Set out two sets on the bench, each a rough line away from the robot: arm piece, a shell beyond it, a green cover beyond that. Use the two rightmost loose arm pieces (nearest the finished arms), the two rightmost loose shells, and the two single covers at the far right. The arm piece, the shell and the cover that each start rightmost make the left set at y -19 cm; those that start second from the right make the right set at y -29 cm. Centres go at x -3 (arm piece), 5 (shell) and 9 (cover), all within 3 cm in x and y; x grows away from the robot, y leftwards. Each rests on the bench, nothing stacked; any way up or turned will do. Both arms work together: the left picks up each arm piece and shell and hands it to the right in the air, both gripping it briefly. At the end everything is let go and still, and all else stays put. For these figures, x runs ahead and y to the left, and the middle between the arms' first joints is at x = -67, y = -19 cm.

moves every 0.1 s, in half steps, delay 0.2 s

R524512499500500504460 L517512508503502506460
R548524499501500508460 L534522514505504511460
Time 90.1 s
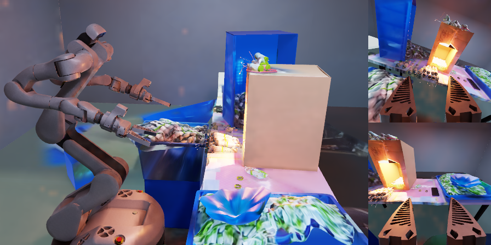C520 R461653612592536484484496401119e304605654 L476652742593535488500468405119e313605747

R566522499501500510460 L550518513508506513460e563604561
R572520500503500508477 L556516512508506513472e582610571
R576518500503498508485 L555516506509508513481
R574522500503498508500 L555516508508508513500
R576520500501500508500 L558514512508508513500
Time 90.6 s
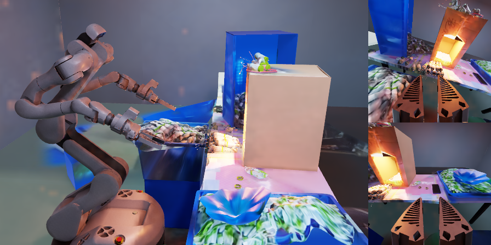C520 R472661612588544485485496401052e317625649 L484660747587548488501474403048e326622756

R574522500501500510500 L558516514508508513500e632580544
R574520498501500510500 L556518514508506513500e618542587
R576520498503500508500 L557522520509506513500
R574522498503500508500 L555528528512506517500e605482633
R574524498501500510500 L556530534514506517500e610472623
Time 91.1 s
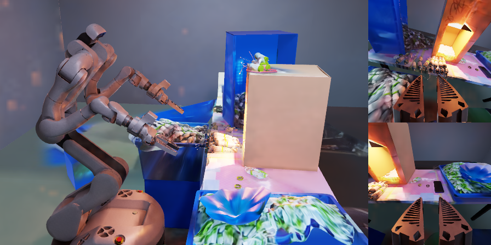C520 R489669612583553486485497401051e344645643 L496666750579559486499479402046e354641769

R574524500501498510500 L558528536514506517500e612468602
R574520498501498510500 L558524532512506515500
R572522500503500510500 L557520528510506515500
R573524502503500510500 L553522524510506515500e597450562
R570526500501500512500e591496399 L553522528510506515500e589436562
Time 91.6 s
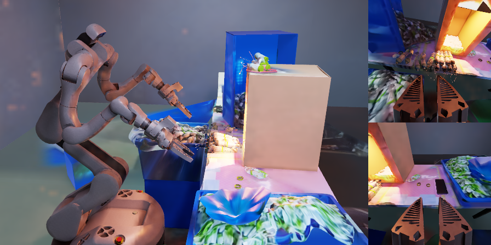C520 R506676611578561488486498401051e370652638 L508674755568572488496487401046e379636792

R570524496502500514500e595488395 L554522532510504515500
R574528482500500516500e605482414 L556518532512504515500
R580526475498502514500e606476442 L551516526509504513500e582432535
R556506480497502506500 L537504522507502507500e550434535
R540504496500500504500 L533500525505500506500
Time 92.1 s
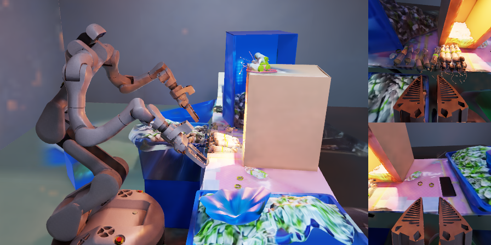C520 R521685612571569490487500401051e388651625 L519683760556582490492494401046e401624802

R534512502501500506500 L528508515505502506500
R532512502501498506500e536484476 L528506513505502506500e540450514
R528508501e527486467 L521504512503502506500e536442518
R525504487498502502500 L524494519502500504500
R518504496 L519498512
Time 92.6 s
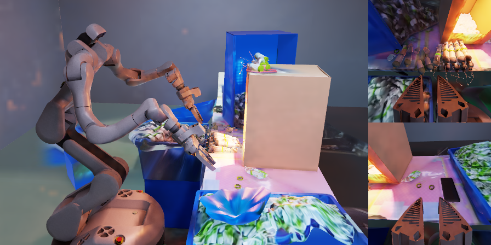C520 R531688612568573491488499401051e401647621 L525686762550586492489497401046e412612807

R514502502e513490476 L513500505502500502500e519464508
R512504503502500502500e511488469 L509504507e517454512
R513504489 L516494514502498500500
R513502494498500502500 L513496511502500502500
R512504501 L511500505e519468504
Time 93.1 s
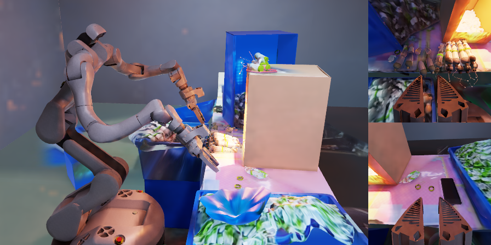C520 R534689611567574491487500401051e404645615 L528687764548588494489499401046e417603809

R508502501e507488471 L508498501e513460509
R504500502e501490472 L511490509
R503496488 L507492505
hold
hold
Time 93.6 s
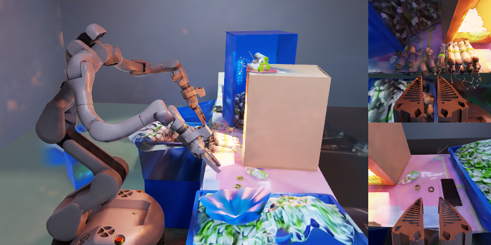C520 R536690611566575491487499401051e406643612 L529687765547588494489500401046e420598809

hold
R518510498500500500494 L517508494500494502491
R534522494500500500494 L533518490500488504491
R551528488 L557520486498484502495
R561532485e540474483 L566524483498482502500e564510461
R547518487e532478484 L551514488498486500500e549494474
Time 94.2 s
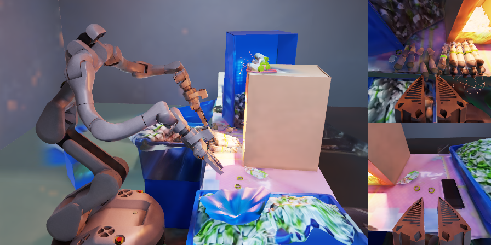C520 R540693611566575491487499401045e408641611 L533691765545589497494500400037e425601806

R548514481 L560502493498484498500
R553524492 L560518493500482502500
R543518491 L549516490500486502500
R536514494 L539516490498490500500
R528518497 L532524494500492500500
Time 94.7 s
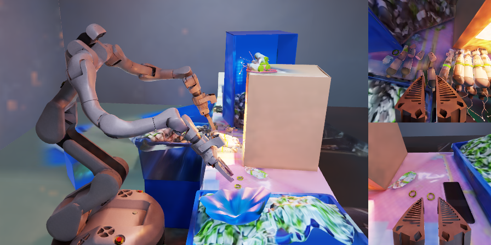C520 R552701608566575491487499401045e416637610 L546697762542591503508499400037e438603797

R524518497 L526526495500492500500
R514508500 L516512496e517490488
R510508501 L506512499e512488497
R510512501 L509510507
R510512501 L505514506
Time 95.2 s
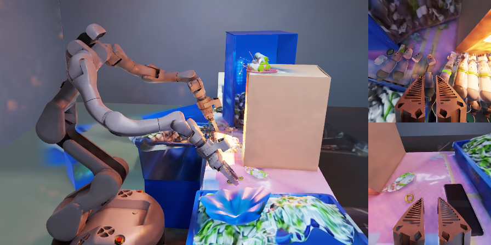C520 R557705607566575490487499401045e420635611 L551703760542591505513499401037e443604791

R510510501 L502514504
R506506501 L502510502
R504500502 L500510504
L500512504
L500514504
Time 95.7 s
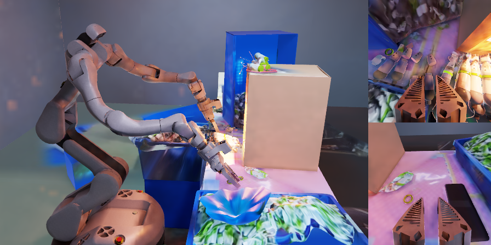C520 R559708607566575490487499401045e422634612 L552705760542591504514498401037e444604791

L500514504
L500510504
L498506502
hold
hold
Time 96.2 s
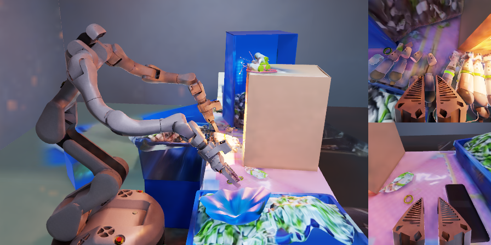C520 R559707607566575491487499401045e422634613 L552708761542591505514498401037e444604790

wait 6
R493490509
R486480516
R473488525
R467502528
R467508528
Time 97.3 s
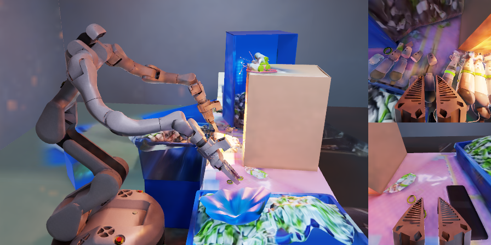C520 R558704610566574490488498401045e421635613 L552708761542591505514499401037e444604790

R472506523
R478506519
R485506510
R489508505
R490510503
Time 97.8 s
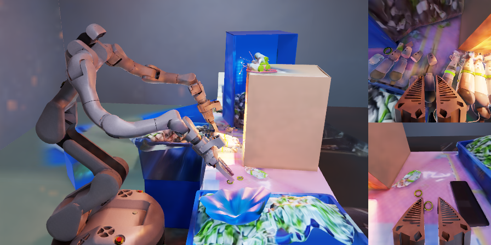C520 R553705616566574491488498401045e416638614 L552708761542591505514499401037e444604790

R490510503
R490508503
R490510503
R490510503
R492508503
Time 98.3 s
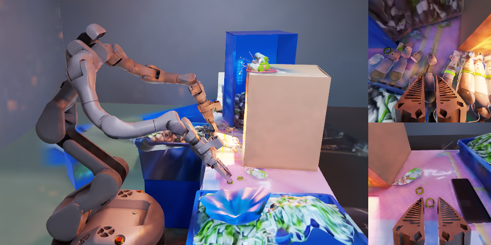C520 R551706617566574491488499401045e414639614 L552708761542591505514499401037e444604790

R496504500
R496502498
R496502496
R498502496
R498502496
R498502498
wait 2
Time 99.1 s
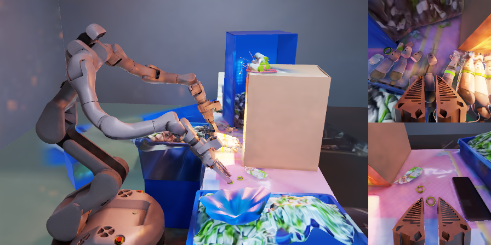C520 R550707618566575491487499401045e413640615 L552708761542591505514499401037e444604790

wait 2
R504500500 L500500500500500500495
R508500497 L500500500500500500495
R510504497 L500500500500500500495
R510504501 L500500500500500500495
R506506503 L500500500500500500495
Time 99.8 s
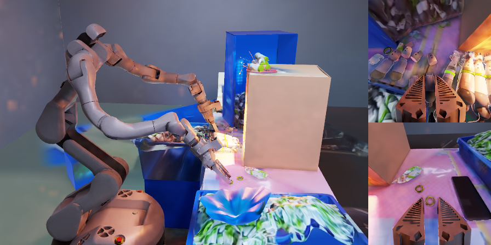C520 R550708617566575490487499401045e413640615 L552708761542591505514499401032e444604790

R504506504 L500500500500500500495
R504502504502498502495 L500500500500500500508
R502500504502498502495 L500500500
R502498504500498500495
R500498504500500500495 L500500500
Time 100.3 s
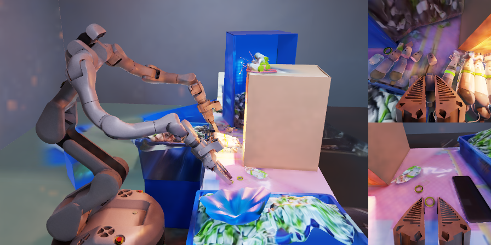C520 R551710617566575491487499401042e414640615 L552708761542591505514499401030e444604790

R500498504500500500495 L500500500
R500500502500500500495 L502500500
R500500500500500500495 L500500500
R500500500500500500495 L500500502
R500500500500500500495
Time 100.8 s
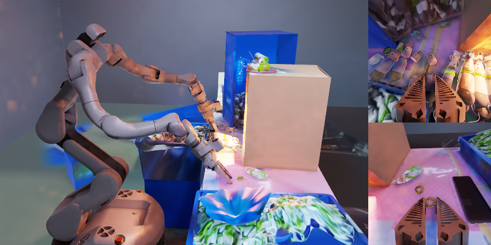C520 R551709617566575491487499401033e415639615 L552708761542591505514499401030e444604790

R500500500500500500495
R500500500500500500495
R500500500500500500495
R500500500500500500495
R500500500500500500495
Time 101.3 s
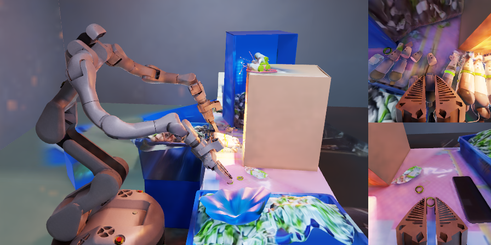C520 R551709617566575491487499401026e415639615 L552708761542591505514499401030e444604790

R500500500500500500508
hold
hold
hold
R500484500 L500490498
